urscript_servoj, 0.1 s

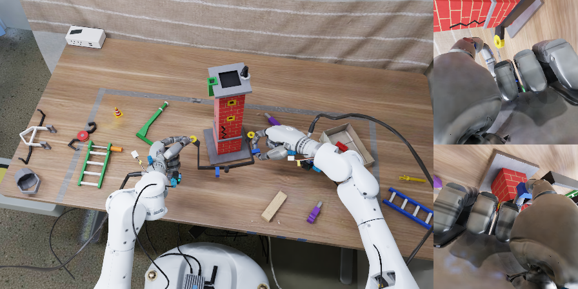R joints -36 -50 -26 -90 -7 18 35, 550 -122 131, -15 50 -85, -96 -26 1, 9, tips -43 -153 230, -44 -169 230, -20 -142 135, 1 -143 131, 21 -149 124. L joints 60 -3 11 -135 -35 73 51, 546 80 185, 58 -76 -30, 32 55 -77, 0, tips -57 161 213, -58 167 214, -32 149 122, -11 151 120, 9 156 112. Camera 32 -62 1116, 47 6 -88, 12 -99 0
servoj([-0.6260, -0.8655, -0.4558, -1.5679, -0.1290, 0.3126, 0.6166]) # right
rq_move(230) # right
set_thumb([-0.043, -0.153, 0.230]) # right
set_index([-0.044, -0.169, 0.230]) # right
set_middle([-0.020, -0.142, 0.135]) # right
set_ring([0.001, -0.143, 0.131]) # right
set_little([0.021, -0.149, 0.124]) # right
servoj([1.0467, -0.0506, 0.1940, -2.3549, -0.6127, 1.2802, 0.8986]) # left
rq_move(255) # left
set_thumb([-0.057, 0.161, 0.213]) # left
set_index([-0.058, 0.167, 0.214]) # left
set_middle([-0.032, 0.149, 0.122]) # left
set_ring([-0.011, 0.151, 0.120]) # left
set_little([0.009, 0.156, 0.112]) # left

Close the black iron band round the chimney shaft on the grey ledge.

servoj([-0.5097, -0.7828, -0.5076, -1.4311, -0.1634, 0.3435, 0.6418]) # right
rq_move(255) # right
set_index([-0.043, -0.169, 0.230]) # right
